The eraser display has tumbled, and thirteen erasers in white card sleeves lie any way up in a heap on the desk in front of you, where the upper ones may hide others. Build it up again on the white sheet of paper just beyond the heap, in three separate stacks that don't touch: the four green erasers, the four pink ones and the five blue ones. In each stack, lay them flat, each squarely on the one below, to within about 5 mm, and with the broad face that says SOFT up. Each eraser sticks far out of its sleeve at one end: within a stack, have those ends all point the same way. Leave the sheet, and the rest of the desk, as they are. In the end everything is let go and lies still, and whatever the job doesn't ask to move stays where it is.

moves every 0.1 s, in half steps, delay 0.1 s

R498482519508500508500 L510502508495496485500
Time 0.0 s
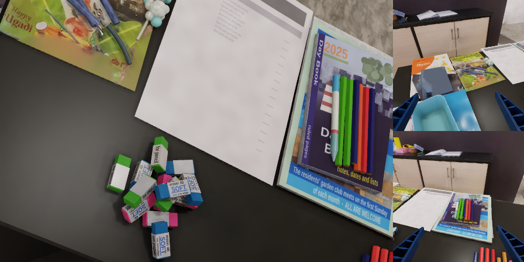C556 R657625262503527596600499497101e610590150 L506625308550527582585503447101e484591188

R494464538516500519500 L518502515488492472500
R490446556523498528500e548514506 L532506526481488453500e467500520
R490438564524496534500e557514510 L542508532476486440500e463504527
R481422582528492553500 L561514536465484424500
R479404601532492569500 L573514541458482411500
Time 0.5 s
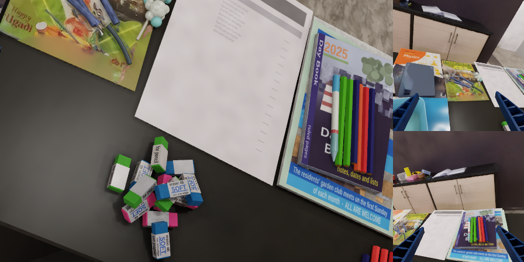C556 R656610276497507600595531501101e621593154 L514627315550520584580451465101e479593194

R475408608524488581500 L589518542455486408500
R467414610516484589500 L595520542453486408500
R464436596505484577500 L607516540456490424500
R463456582496484564500 L613512536462492439500
R466470569489486552500 L598504527481496471500
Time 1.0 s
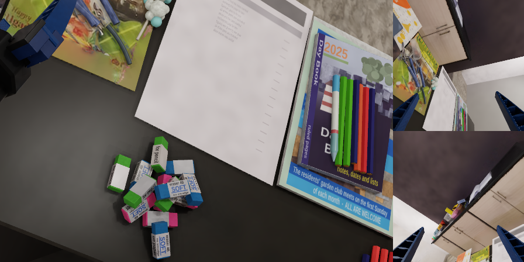C556 R650592301490492599547587512101e648594166 L538631326550516585523403505101e471601211

R464474561485486544500 L582498521496500499500
R461476556482488539500 L564494521509502531500
R461476554481490535500 L553494519518506553500
R456470551478490530500 L544504515515514566500
R456466549477492526500 L538514512510516574500
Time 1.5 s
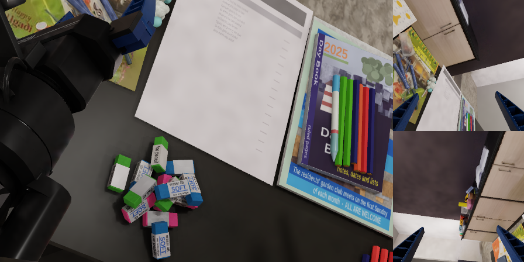C556 R642587316483505598510599497101e673577183 L552633332544527585554416499101e465603239

R455464539478492513500 L541524501503524571500
R460464531480494502500 L547534490496530564500
R468474521484494491500 L552536474489536560500
R472484514486494485500 L559538460482540555500
R481504506485492477500 L566532438476548550500
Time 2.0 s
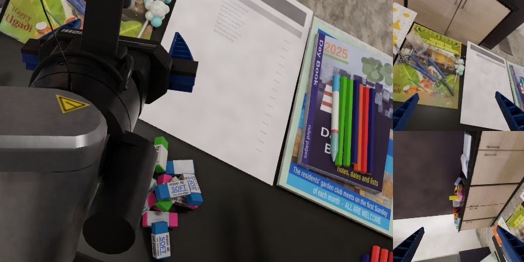C556 R634581323479523595508597479101e684554200 L562644327540560570590462481101e469598269

R484514500484490473500 L571530423474552547500
R490538492480484467500 L562518402471558545500
R491554488480478464500 L551510388469562544500
R495570479477474462500 L526496396474556541500
R495580470475470462500 L508488408478550538500
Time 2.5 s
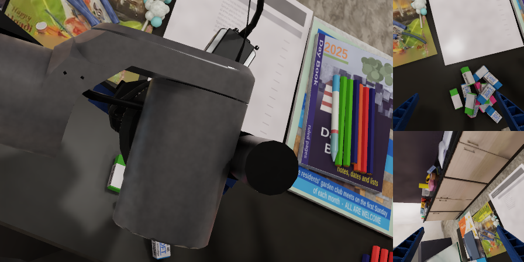C556 R630595319474548584543584466101e684544207 L574650300533590528580489441101e486594290

R498582464477468468500 L497488433486536530500
R497580460478466474500 L494488456492526520500
R496576456481464480500 L497494476494514510500
R497574451484462483500 L501498496e506472519
R499572449485462487500 Le502470520
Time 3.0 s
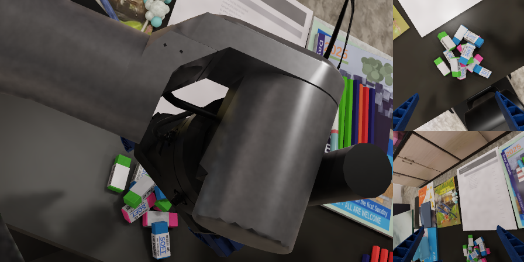C556 R629616307463569562573563473101e684544210 L573648289522597513568494427101e497590297

R498572445485462489500 L497500505
R500568443490462494500
R499566439491460498500
R504566436496460501500 Le505482511
R505560439501462504500 Le505478513
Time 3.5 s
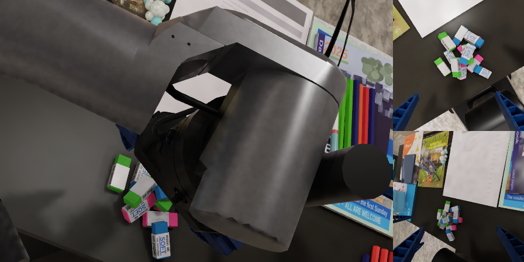C556 R628632292448575540582557501101e685549210 L573648289522597514568495427101e497587299

R513552446505468503500
R513542458509474504500
R514530470509484504500
R514524479507490505500
R510512488503494503500 Le504484509
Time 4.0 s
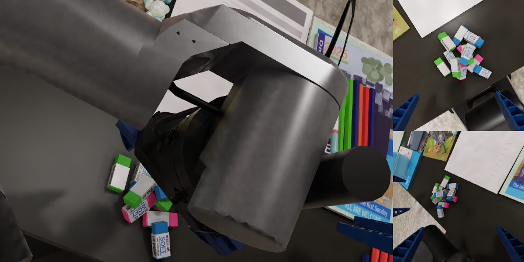C556 R631642282437571532578557525101e685555207 L573648289522597514568495427101e497585300

R503506497 Le504486507
hold
hold
hold
hold
L504504501494492501460
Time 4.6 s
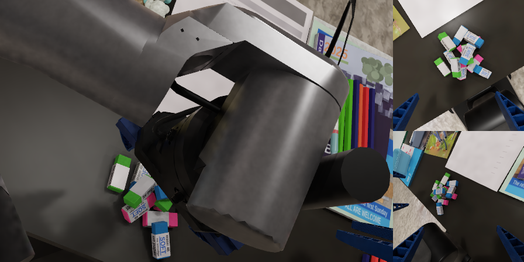C556 R631643282437571532577558525101e685556206 L573648289522597514568495427101e498584301

L509506504490482500460
L521510512478462503465
L528516514466444505484
L533520519463434508494
L535522519460428513500
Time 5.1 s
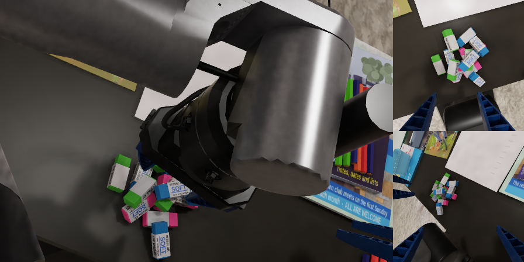C556 R631643282437571532577558525101e685556206 L578652292515599499591486461053e504586300

L534522517463430516500
L534518517467434520500
L530514516473446518500e558492503
L526512515479456517500e550486505
L517508511489472513500
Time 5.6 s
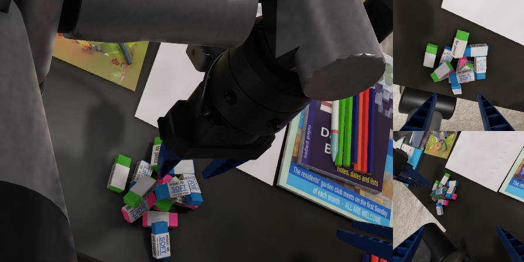C556 R631643282437571532577558525101e685556206 L585657297505597476598499519053e516588300

L511504504492484508500
L504502501497494503500
hold
hold
hold
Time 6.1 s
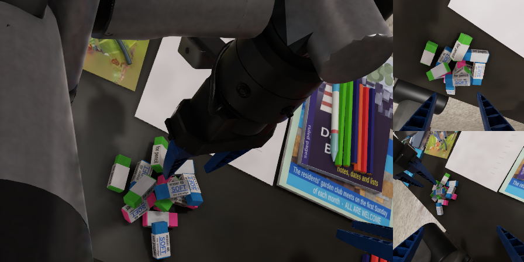C556 R631643282437571532577558525101e685556206 L586658297504596473597504526053e521588299

hold
L503512497
L505526493
L500542484498498500500
L500550482
L499540486
L498526490
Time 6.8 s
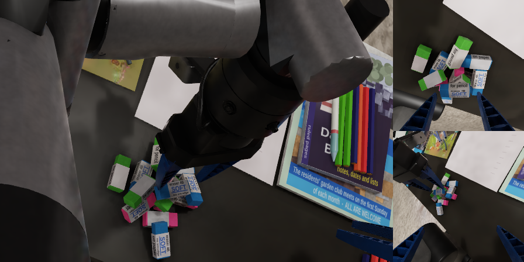C556 R631643282437571532577558525101e685556206 L587666295505596473596503527053e521591297

L499514494
L499508494
L499504496500502500483
L499504496500502500483
L499504496500500500490
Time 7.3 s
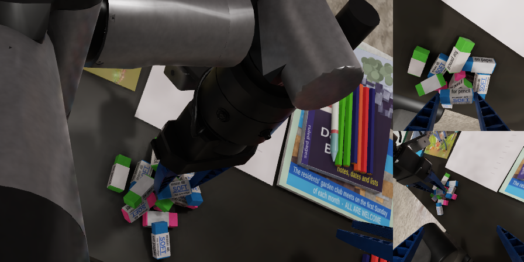C556 R631643282437571532577558525101e685556206 L587668294505596473596503527044e521592297

L499504496500500500492
L498502498500500500492
L498502498500500500492
hold
hold
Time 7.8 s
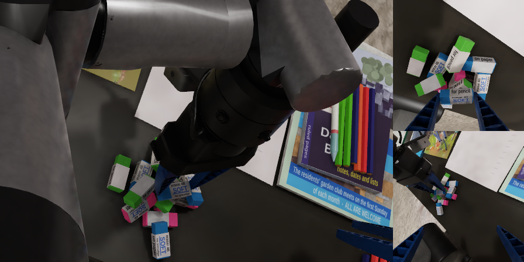C556 R631643282437571532577558525101e685556206 L587668294505596473596502526044e521592297

hold
R492504502501502496460 L498488500
R484508503500502492460 L498474502
R469514501497502488460 L500456527502472502490
R461518507497504486460 L504444554508444500490
R452516507499502486469 L502472590510422498490
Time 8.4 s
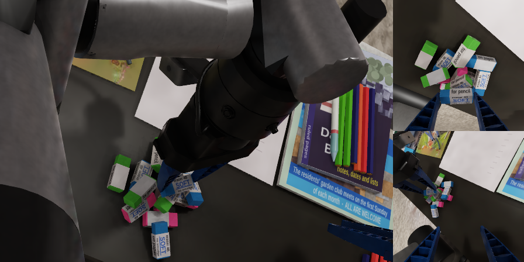C556 R627646283445577533583551520040e684556209 L586661299508597476588504546044e518591298

R452516507498502484485 L498502613508406498490
R450516507498502484500 L492516612503414497490
R450516507501502485500 L496514603501428494490
R440524507498504482500 L498508574499450494490
R432530507495506477500 L500498547501468496490
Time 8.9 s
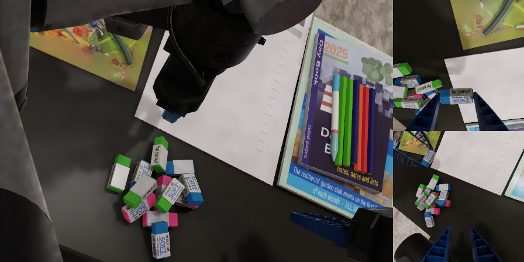C556 R617652286461586534592536513025e682564219 L585665323522597490538501592044e511591298

R421528513497504476500 L505494521502484498490
R421526515499504476500 L504494509e503508495
R426526510498504480500 L503494505e503506495
R434524507496504482500 L505494503
R458518505497502486500 L503494503
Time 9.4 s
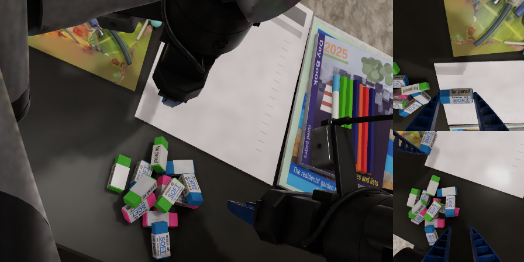C556 R601660289484593533599515506025e671582236 L585665326523597492532500595044e511592297

R472510502500500492500 L503494503
R490506500 L503494505
R495504497 L503496503
R502502498
R501502496
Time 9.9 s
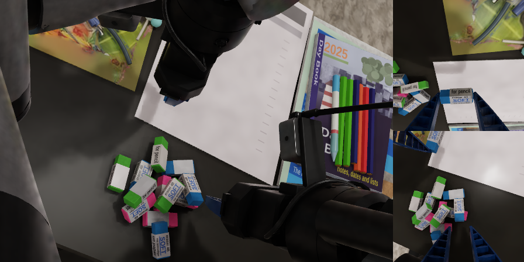C556 R597661290487593533599512506025e664588242 L585664326524597492531500595044e512593297

R499502496
R499502496
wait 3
R497514505 L502514500500502498490
R494528511498498502500 L506526499502502498490
R493542514 L503540495
R495548513 L502548491500500498490
R494538510 L499540494
R497526507 L497528495
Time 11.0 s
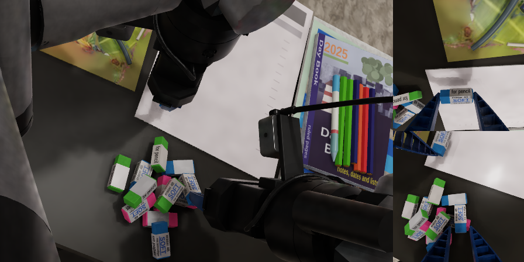C556 R596670293486593533599513506025e662591242 L587672326526596493532498595044e513595295

R499512504 L497516497
R500506502 L497510497
R500504500500500500485 L499508496500500500514
R500502500500500500485 L499506496500500500511
R500502500500500500492 L499504496500500500507
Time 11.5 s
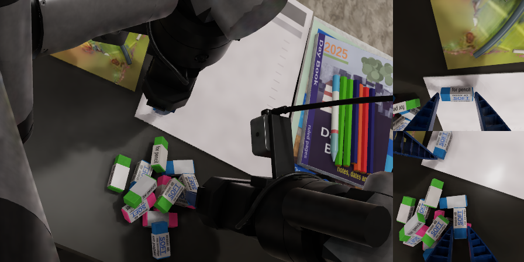C556 R595671294486593533599513506017e661592242 L587674326526596493532498595053e513596295

R500502500500500500494 L499504496
R500502500500500500494 L499504496
R500502500500500500494
R500502500500500500504
hold
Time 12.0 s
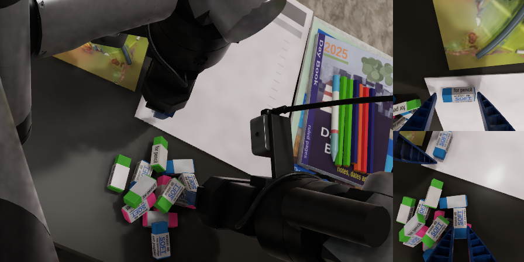C556 R595671294486593533599513506017e661592242 L587674326526596493532498595053e512595295

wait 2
R502488498 L496486501
R501476496 L494472501
R499446506505504497500 L480448502504508499500
R496422517513510493500 L468426505507516496500
R478442548526524490500 L431426505513528493500
R463472574538534485500 L402434501519538492500
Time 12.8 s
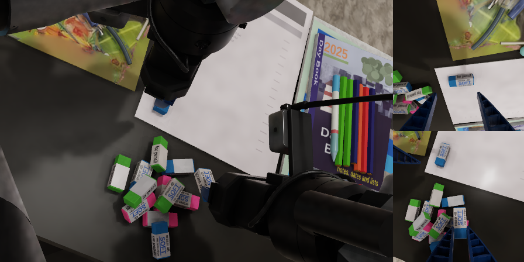C556 R595660298496590542600507496017e656593245 L579660326528596495544492589053e501592295

R453500576535532484500 L379448498519538494500
R452514580534530486500 L376454497519536494500e378476459
R462514570528524490500 L387460498517530494500e395476454
R469510556523518491500 L401462497513524495500
R482502539517512494500 L434472498510516498500
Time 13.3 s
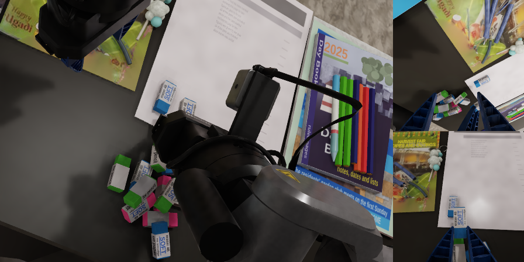C556 R586662316519574564596500472017e635602251 L550648325533594501569475568053e475585289

R487498523510508498500 L459482501506510499500
R496496511506504499500 L484490500502506498500
R497494507 L493496504
R501496504 L500498502
R501496504
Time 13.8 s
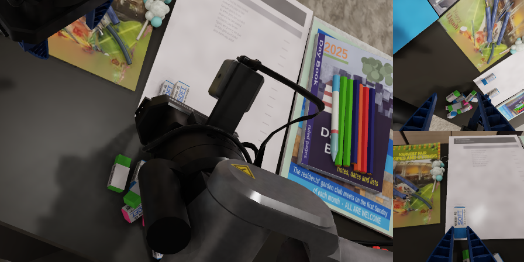C556 R584662319522571567595500469017e629604252 L545646325534594501572473564053e468581286

R501496504
R501496504
R501496504
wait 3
R502508510
R506518519500502500500
R509532521500504498500
R506540519
R502536508
R502528498
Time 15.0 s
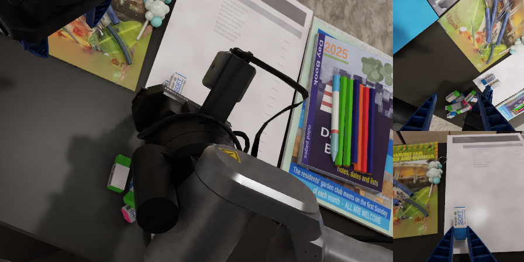C556 R586669324524570567594499467017e627605252 L545646325534594501572473564053e468581286

R497518497
R499512496
R497506497500500500514
R497504497498500498513e498492511
R497504497498500498509e498492511
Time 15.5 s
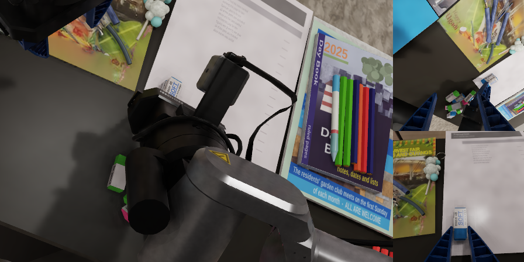C556 R586672323524571567594499467028e626605252 L545646325534594501572473564053e468581286

hold
hold
hold
hold
hold
R499486494
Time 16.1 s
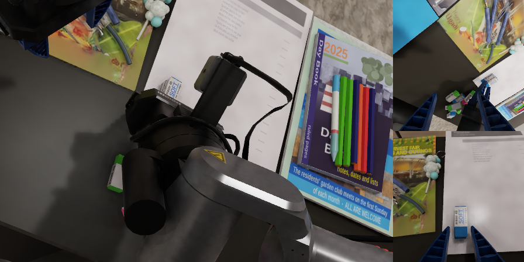C556 R586672324524570567594498467029e627604253 L545646325534594501572473564053e468581286

R498474490
R494458475487480495523
R496448462471464490523
R503456450461438488513
R507470441452416486500
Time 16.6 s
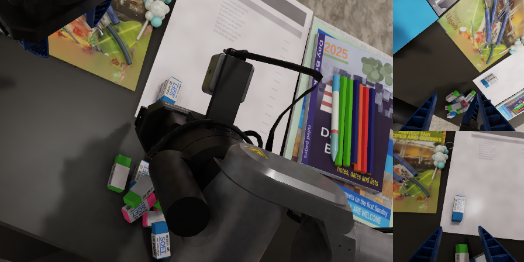C556 R584664314512582555599487497052e636597255 L545646325534594501572473564053e468581286

R520480432455408490500
R519484430460404497500
R524490431469414501500e581446478
R521490440479426507500e564460474
R513492458485452507500
